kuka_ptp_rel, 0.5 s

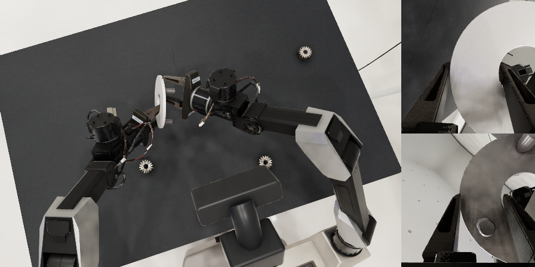R joints 38 111 -95 -18 4 115, 501 41 222, 66 70 -29, -66 34 -68, 46. L joints -23 99 -73 -12 -28 -70, 460 83 148, 47 -74 -48, 39 -31 87, 48. Camera 228 36 930, 18 -6 -98, -31 -95 0

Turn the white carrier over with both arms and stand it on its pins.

R: PTP_REL {A1 -1.28, A2 7.85, A3 4.75, A4 -29.81, A5 10.09, A6 12.36}
R: GRIP(1.3)
L: PTP_REL {A1 -0.45, A2 -4.09, A3 -12.13, A4 22.33, A5 16.97, A6 13.00}
L: GRIP(4.2)
